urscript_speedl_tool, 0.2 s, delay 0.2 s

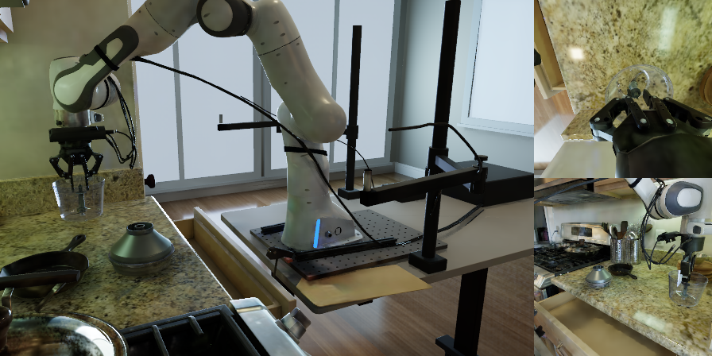R -522 325 1178, 0 100 1, -91 0 -42, 32. Camera 416, 0 25 97, 100 0 0

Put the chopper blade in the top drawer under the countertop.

speedl(in_tool([-0.002, 0.008, -0.002, -0.03, -0.01, 0.01]), a=5)
rq_move(171)
